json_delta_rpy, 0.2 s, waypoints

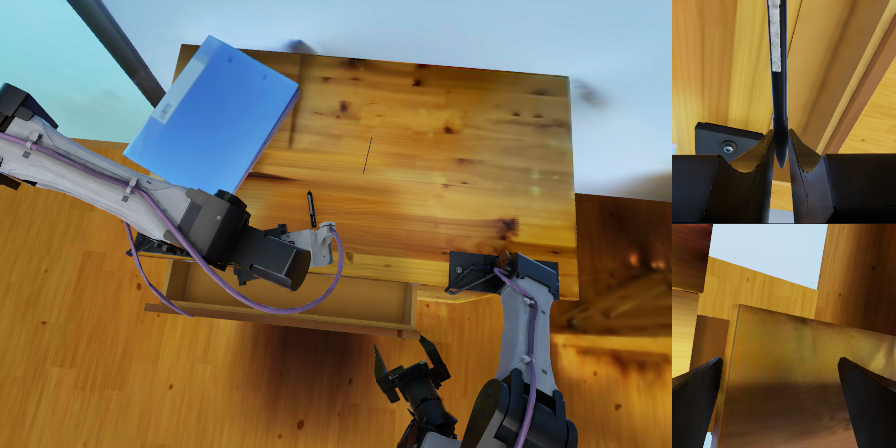R -151 -134 -107, 64 27 -72, -53 83 -16, 87. L -41 147 76, 7 -20 -98, -97 -26 -2, 10. Camera -136 1 768, 26 3 -97, 12 -99 0

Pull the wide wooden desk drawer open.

{"right": {"position": {"x": -72.5, "y": 18.5, "z": 1.3}, "rotation": {"roll": 5.4, "pitch": 7.2, "yaw": 2.9}}, "left": {"position": {"x": -23.0, "y": 9.7, "z": -12.7}, "rotation": {"roll": 0.9, "pitch": 0.1, "yaw": -3.1}, "grip": 0.00}}
